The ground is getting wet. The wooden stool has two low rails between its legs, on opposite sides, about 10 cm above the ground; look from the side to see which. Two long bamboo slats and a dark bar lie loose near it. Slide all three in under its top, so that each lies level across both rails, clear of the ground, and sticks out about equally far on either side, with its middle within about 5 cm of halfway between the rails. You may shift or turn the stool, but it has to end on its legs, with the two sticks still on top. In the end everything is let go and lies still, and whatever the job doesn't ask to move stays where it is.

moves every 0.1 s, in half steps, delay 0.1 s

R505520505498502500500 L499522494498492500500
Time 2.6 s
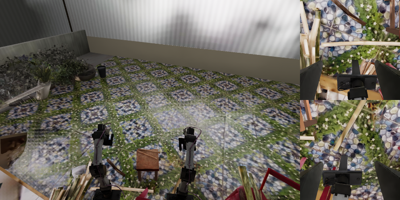C535 R578775457501590544600501496087 L402772467501586550600501496087

R508540511496506501500 L500542490494484501500
R513560518494508501500 L499560482494476499500
R515568518494510499500 L503562477496470501500
R517566516494512499500 L502558475498468500500
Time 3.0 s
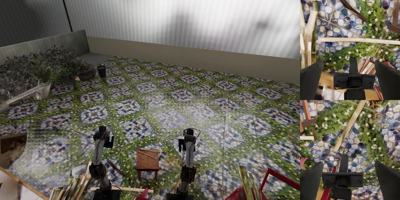C535 R578783459500592540600502495087 L402782466498590544600501503087

R519566515494514499495 L503558477498466500500
R521568519494514499495 L501564480498464500500
R525572518492516499500 L501566480496464501500
R525580518490516500500 L501568480496462499495
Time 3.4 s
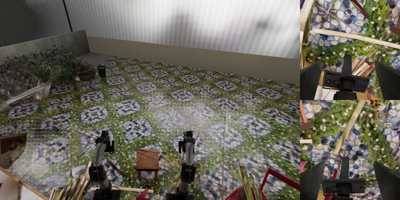C535 R580795463502593537600502491083 L403795462491592538598501519087

R527584518488516500500 L501568480498462498495
R525582518488516500500 L501566480498462498500
R525582520488516500500 L501566480498464498500
R525582520490516500500 L502566484498464498500
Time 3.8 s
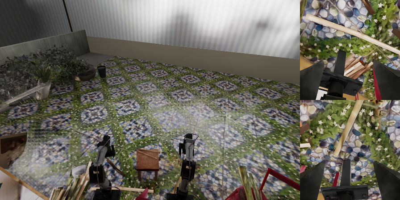C535 R583811467503595531599502484083 L403810457486594529592502539082

R527582518490516500500 L502566484498464498500
R527582516488516500494 L503568483500464498500
R527584518488516500494 L503570483497462496500
R525582518488516500500 L503570481497464496500
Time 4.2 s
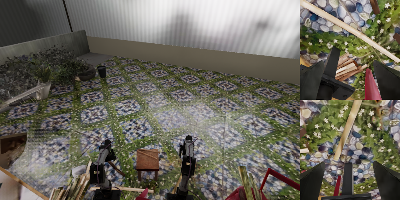C535 R586824471504596526597502477078 L403824453483596522584503554082

R525584516488516500500 L502570486497464496495
R525584518490516500500 L500576484495462497495
R527584518490516500500 L499578482495462495500
R527584516488516500495 L499580482495462495500
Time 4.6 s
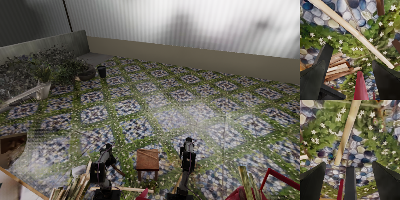C535 R589838475504598521596502471078 L404837450482597516574502567078

R527584516488516500495 L499580482495462493500
R525582520490514500500 L499578480493462493500
R528578526492514499500 L501578480495462491500
R531574534496516499500 L503580481497462490500
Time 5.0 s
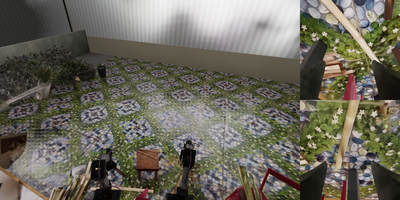C535 R590854475502599511594502466074 L404851447482598510561503580078

R534570539498516498500 L505578479494462489500
R535568541498516498500 L507578477494462487500
R533570543498516498500 L507578481496462486500
R533572543498514498500 L507578481496464486500
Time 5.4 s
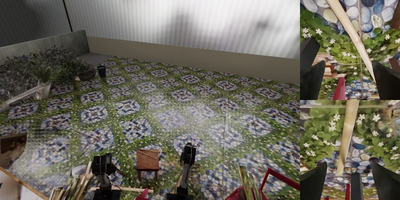C535 R593867479501600506591502460074 L404864444485599505545503589078

R533574542498514498494 L509578476496464486494
R535574541498516498494 L509580476496464486494
R535574541498516498500 L510578476496464484500
R532570540498514498500 L510572476496464484500
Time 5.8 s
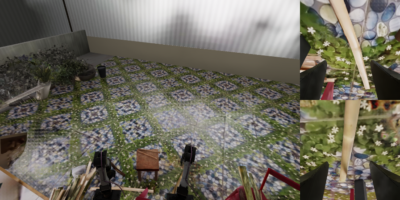C535 R596880483500600502589501454069 L404879441490599501528502596072

R530564536498512498500 L511564480498468486500
R527554530498512498500 L510554484498472488500
R526544526498510498500 L510544486498478488500
R523532521498510498500 L507532491498482490500
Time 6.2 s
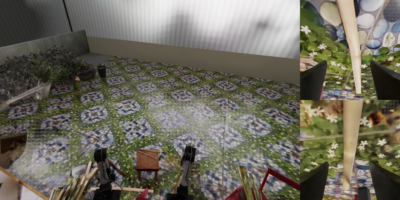C535 R598890487499600500587501450069 L405889437494600498514503599072

R521526517500508498500 L507526495501484492500
R519524515500506498500 L506522499501486494500
R516522514 L506520497501488494500
R516522514500506500500 L504518497501490494500
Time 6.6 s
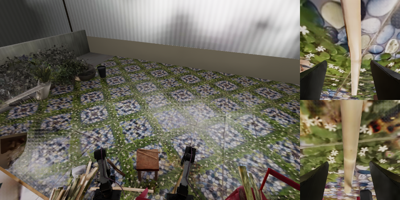C535 R599894488499600499586501448069 L405892436496600497509503600072

R516520512500506500500 L504518499501490494500
R516520512500506500500 L504518499501490494500
R514518510 L504516501501492496500
R512512510 L503510506503494495500
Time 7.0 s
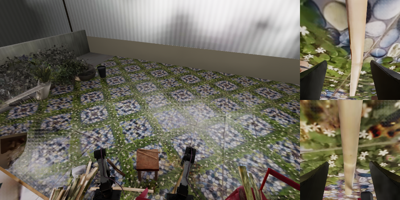C535 R600897489498600498585501447069 L406896435498600496504504600072

R511508508 L501504508504496497500
R511504508 L502502510
R511504508 L501502508
R511504508 L501502508
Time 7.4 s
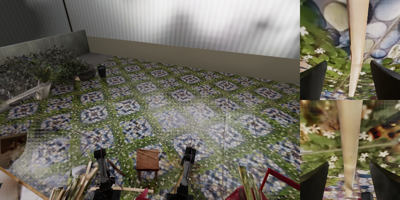C535 R600897489498600498585501447069 L406896435498600497504503600072

R509504509 L501500506
R507504505 L501500504
R504504501 L501500504
L499500504
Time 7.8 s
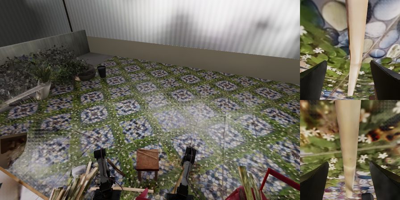C535 R601898490498600499584501446069 L406896435499600498503502600072

hold
hold
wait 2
R500512502 L500514502
R498524502 L500526502
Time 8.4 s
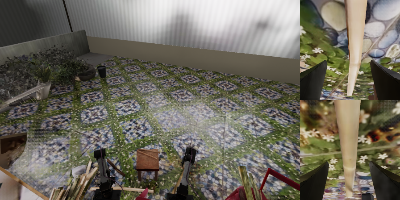C535 R601898490498600499584501446069 L406896436499600498502502600072

R498540500 L500540500
R498548498 L502542498
R498536502 L502530498
R501528508 L502526498
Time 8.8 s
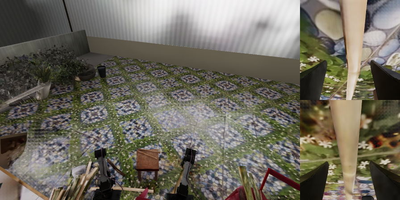C535 R601905488497600496584500446069 L406903436499600498502502600072

R502522514 L502524500
R502522516 L502524500
R500520510 L502520498
R499520508 L502516498
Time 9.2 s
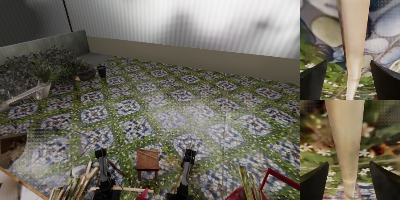C535 R601908489498600497584500445069 L406907436499600498502502600072

R499518508 L502516498
R500512510 L502512498
R500510510 L501510496
R502510510 L502508498
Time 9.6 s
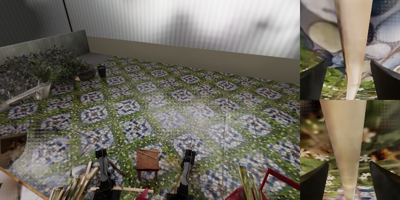C535 R601911489497600496584500445069 L406909437499600498502502600072

R500510510 L502508498
R499512506 L502506498
R499512504 L502504498
R498512502 L502504498
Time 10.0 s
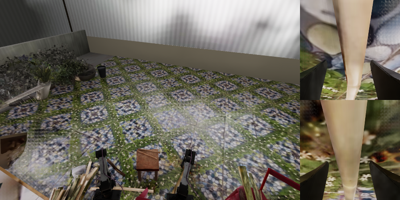C535 R601911489498600497584500445069 L406910437499600498502502600072

R498512502 L502504498
R498512502 L502504498
R498512502 L502504498
R498512502 L502504498
R498512502 L502504498
R498512502 L501504496
R498512502 L502504498
R498512502 L501504496
R498512502 L501504496
R498512502 L501504496
R498512502 L502504498
R498506502 L501502496
R498500502 L501502496
R498500502500500500460 L502502498498500500460
R498502502502500498460 L501502496498502500460
R496502501500500500460 L503500491498502500460
R496502499500500500462 L502500490496502501460
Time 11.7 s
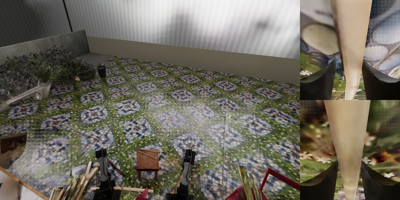C535 R601911490498600498583500445038 L406911438500600500502500600042

R496502499500498500462 L502500490496502501460
R496502499500498500462 L501500492496500501460
R496494499 L499494494
R498488498 L499486494
R497474496 L510478497
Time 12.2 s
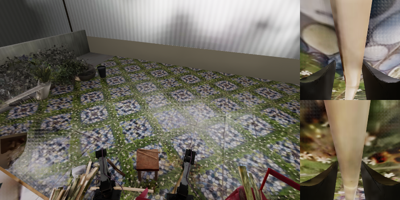C535 R601911490498600498583500445038 L406911438500600499502501600042

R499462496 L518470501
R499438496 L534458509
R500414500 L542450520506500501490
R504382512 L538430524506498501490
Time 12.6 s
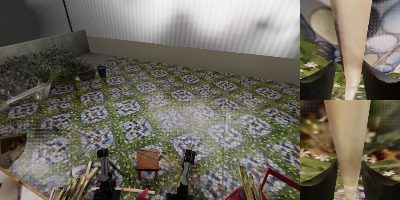C535 R600910487497600496583500445038 L411907435500600496504504600042

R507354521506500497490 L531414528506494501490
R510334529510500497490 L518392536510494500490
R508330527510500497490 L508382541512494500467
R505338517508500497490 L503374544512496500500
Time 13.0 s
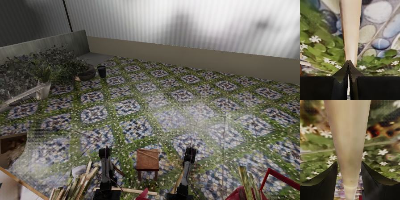C535 R601892489497600496583500445038 L414890436500600493503507600000

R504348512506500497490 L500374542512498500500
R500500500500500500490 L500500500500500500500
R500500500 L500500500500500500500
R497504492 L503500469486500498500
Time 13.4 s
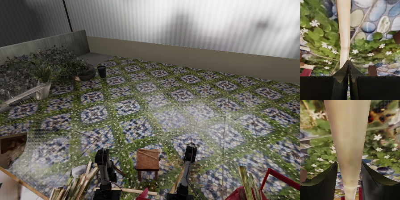C535 R602885491498600499583501445038 L414883436500600490502510600000

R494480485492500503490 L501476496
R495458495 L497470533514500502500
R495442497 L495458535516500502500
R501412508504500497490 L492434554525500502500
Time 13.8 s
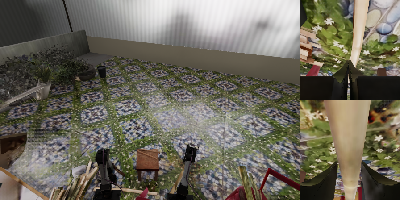C535 R601885488496600494583499445038 L415880434500599487502513599000

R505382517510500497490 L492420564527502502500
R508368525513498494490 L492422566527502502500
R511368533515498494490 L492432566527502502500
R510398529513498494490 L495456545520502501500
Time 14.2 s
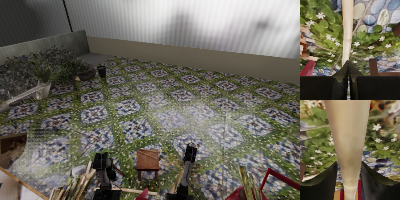C535 R600876487496600491583499445038 L414869440499600496501504600000

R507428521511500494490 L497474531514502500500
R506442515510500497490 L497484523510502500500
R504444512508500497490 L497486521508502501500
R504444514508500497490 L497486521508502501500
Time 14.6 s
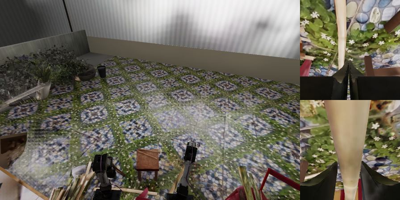C535 R601872488496600493583499445038 L414867442499600500501500600000

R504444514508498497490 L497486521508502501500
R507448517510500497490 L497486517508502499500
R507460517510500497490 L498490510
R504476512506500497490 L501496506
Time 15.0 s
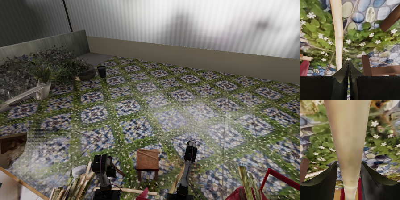C535 R601866490498600496583500445038 L413865444499600503502497600000

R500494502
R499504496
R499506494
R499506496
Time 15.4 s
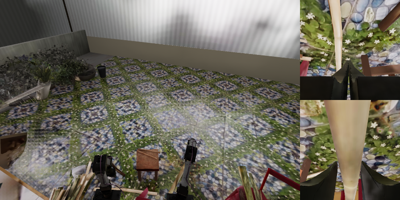C535 R601865490498600497583500445038 L413865445499600503502497600000

R500506498
R499506496
R500506498
R499506496
R500506498
R499506496
R500506498 L503514493498500500514
R500506498 L504530489498500500509
R500504498 L510556476496500501523
R500504498 L517578453490502500515
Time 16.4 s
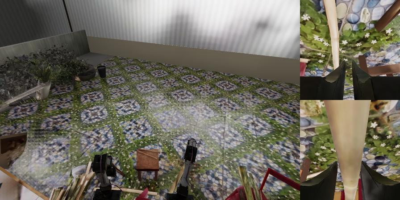C535 R602865490498600497583500445038 L413867447499600507502493600012

R498504498 L517564443484500498510
R498504498 L517566441484500498518
R498504498 L517572451488500500518
R498504498 L516562447486500500510
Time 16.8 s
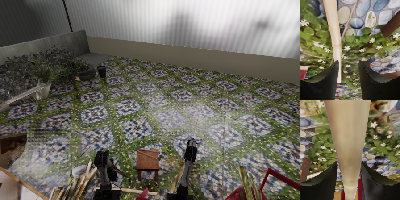C535 R602865490498600497583500445038 L415879445499600506505494600042

R500504498 L517564437484498500519
R500504498 L516570445488498500518
R498504498 L514560443486498500510
R498504498 L513560439484498500510
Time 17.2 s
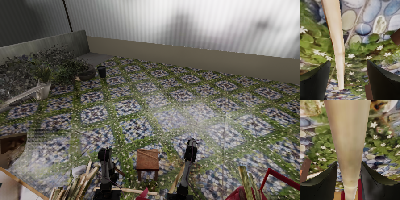C535 R602865490498600497583500445038 L417890440499600502506498600060

R500504498 L511564454488498502510
R500504498 L507570456488498502506
R500504498 L505562465490498502500
R500504498 L503540477494498501500
